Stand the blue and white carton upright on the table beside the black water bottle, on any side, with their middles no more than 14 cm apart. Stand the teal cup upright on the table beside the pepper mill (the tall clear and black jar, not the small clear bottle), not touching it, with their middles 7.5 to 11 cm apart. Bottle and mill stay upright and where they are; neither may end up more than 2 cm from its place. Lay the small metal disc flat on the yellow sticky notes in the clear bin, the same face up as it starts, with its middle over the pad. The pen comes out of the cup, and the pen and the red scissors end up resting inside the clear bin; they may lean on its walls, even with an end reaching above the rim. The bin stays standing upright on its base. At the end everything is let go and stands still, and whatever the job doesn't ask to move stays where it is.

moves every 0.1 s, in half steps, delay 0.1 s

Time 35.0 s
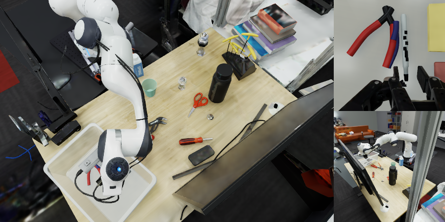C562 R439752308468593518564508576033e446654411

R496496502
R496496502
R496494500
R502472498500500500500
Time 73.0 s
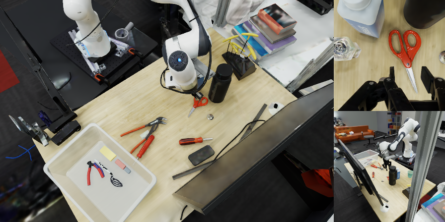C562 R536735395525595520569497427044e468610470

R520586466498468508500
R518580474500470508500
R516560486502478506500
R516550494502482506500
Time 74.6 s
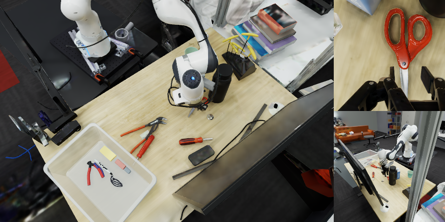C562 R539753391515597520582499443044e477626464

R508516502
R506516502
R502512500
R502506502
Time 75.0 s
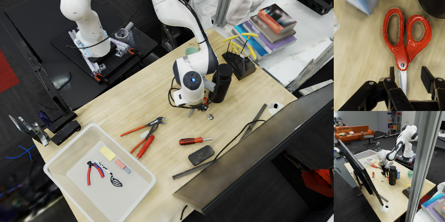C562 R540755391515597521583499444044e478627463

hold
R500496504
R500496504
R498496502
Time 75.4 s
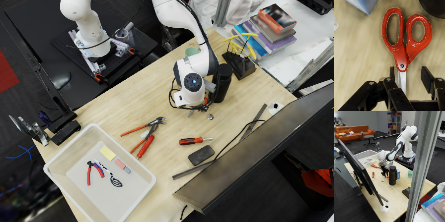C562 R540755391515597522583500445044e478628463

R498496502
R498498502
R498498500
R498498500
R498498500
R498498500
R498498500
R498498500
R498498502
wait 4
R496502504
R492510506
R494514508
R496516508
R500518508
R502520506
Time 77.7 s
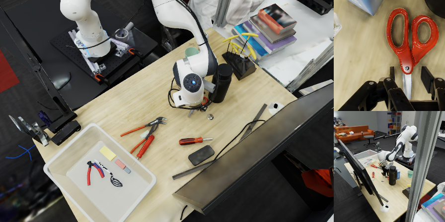C562 R539757393514596523583501444044e478628463

R506526500498500498460
R506524498498500498460
R504524498498500498469
R504524498498500498479
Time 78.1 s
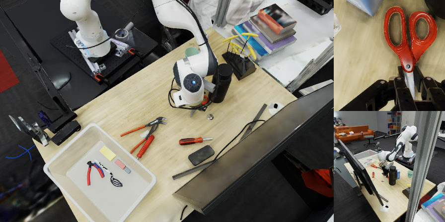C562 R539757393514596523583501445018e478628463

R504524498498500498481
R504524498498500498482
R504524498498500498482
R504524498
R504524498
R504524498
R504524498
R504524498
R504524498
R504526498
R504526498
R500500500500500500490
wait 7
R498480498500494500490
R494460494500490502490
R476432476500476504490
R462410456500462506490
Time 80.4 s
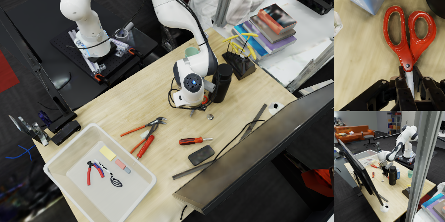C562 R538755392512597523585502448018e477627462

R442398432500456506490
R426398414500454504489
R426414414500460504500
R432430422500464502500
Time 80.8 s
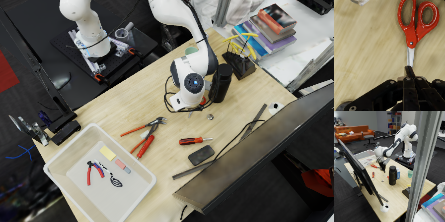C562 R528742381504597524594505467000e474623459

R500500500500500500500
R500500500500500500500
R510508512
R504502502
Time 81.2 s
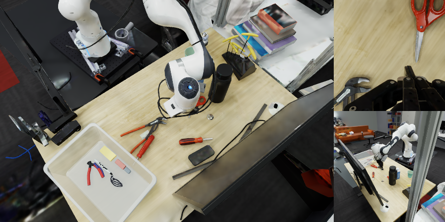C562 R524739378503597526596505472000e472621456

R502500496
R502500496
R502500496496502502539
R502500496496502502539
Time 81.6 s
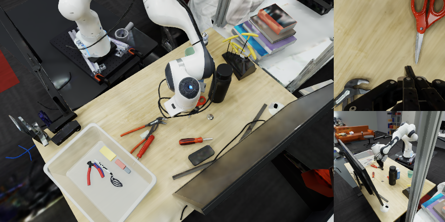C562 R524739378503597526596505472003e472621456

R502500496496502502536
R502500496496502502527
R502500496496502502517
R502500496496500502507
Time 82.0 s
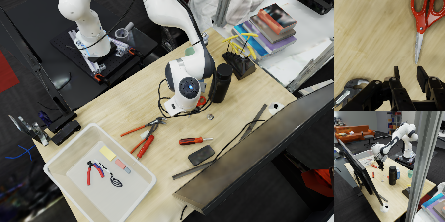C562 R525739378503597525596505471036e472621456

hold
hold
hold
hold
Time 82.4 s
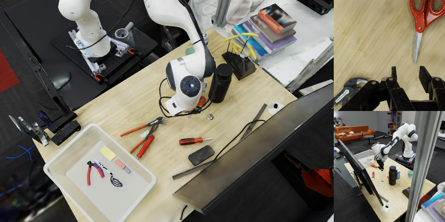C562 R525739377502597524596505471039e472621457

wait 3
R498492498500492500500
R498482496500486500500
R500476496498472500500
R504470498498458498500
R506466500498448498500
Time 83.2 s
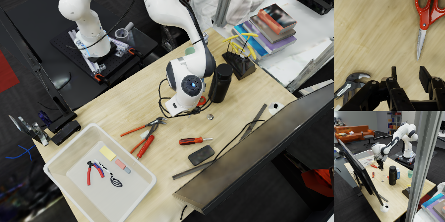C562 R524738376498598521598506480039e473621457

R508466502500444498500
R506466504500442498500
R506466506502442498500
R506468508502440498500
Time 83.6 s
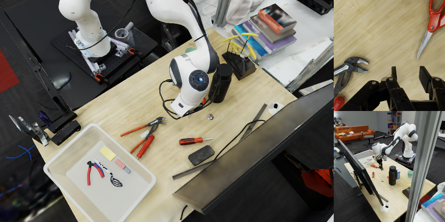C562 R524735375492598517600507506039e473620458

R506470510502440496500
R506470510502440496500
R508472510502440496500
R508474510500440494500
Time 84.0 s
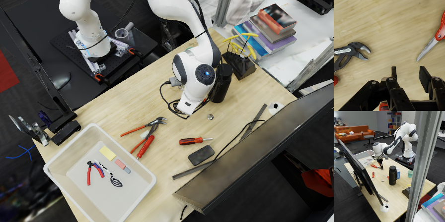C562 R524733375487598512594509534039e472619460

R508476510500440494500
R506478512502440492505
R504478516502440492505
R502478516502440492500
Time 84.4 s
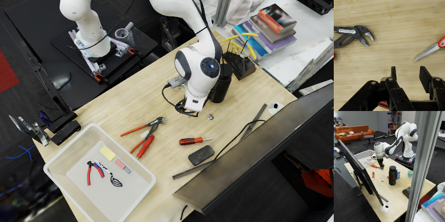C562 R526731375484599506581509558044e472617461

R502478518502440492500
R502478520504440492500
R502478522504442492500
R502478520504442492500
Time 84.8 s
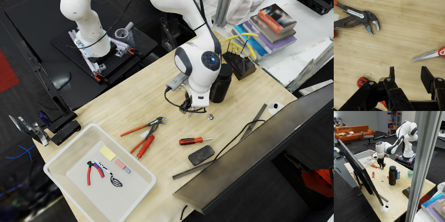C562 R526729375485599500561509579044e470615463

R502478520504440492500
R504478522504440492500
R504478524504440492500
R506480526504440492500
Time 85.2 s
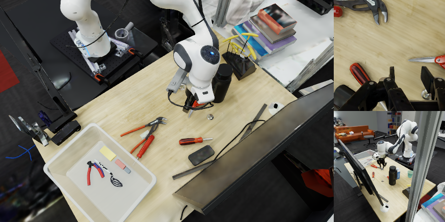C562 R528727376487599496537509592044e468611464

R506480528504440490500
R508480530506440490500
R508480530506440490500
R512480532506440492500
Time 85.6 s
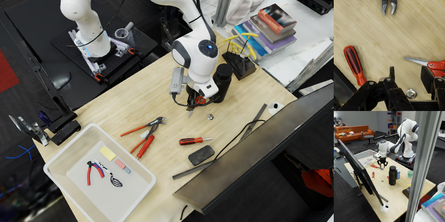C562 R530726378491599492510508599044e466608465

R514480532506440492500
R516484534506442490500
R516488532506442490500
R514494530508440490500
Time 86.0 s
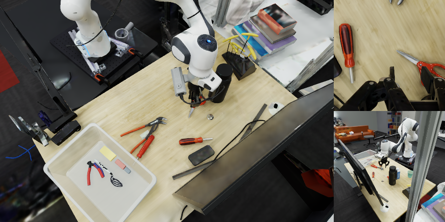C562 R533725383495600491482508598044e464606465

R514500528508440492500
R512508524508440492500
R512514522508442492500
R510522520508442490500
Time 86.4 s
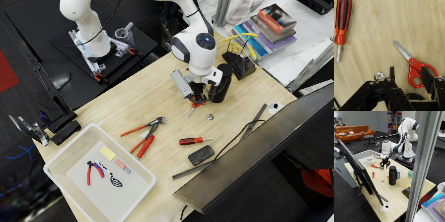C562 R536728386499600493455506589044e463605464

R510528516508442490500
R510536514508442490500
R510544512510442490500
R512558508510444492500
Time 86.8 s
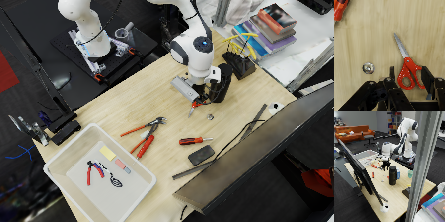C562 R537733389502600496431505573044e463606461

R512568504510448492500
R512574500508456492500
R516570496508464492500
R518560492506472492500
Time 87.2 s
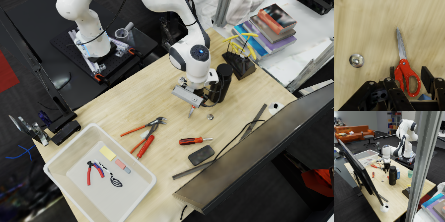C562 R537744391504600500416503555044e464609457

R520540490506482492500
R520532490504488494500
R520526490504492494500
R520524490504492494500
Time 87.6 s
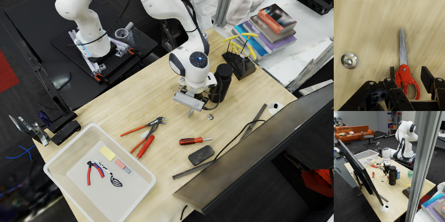C562 R537749391504600500413503548044e466613455

R518524490506494492500
R518524490506494492500
R516522488504496494500
R516522488504496494500
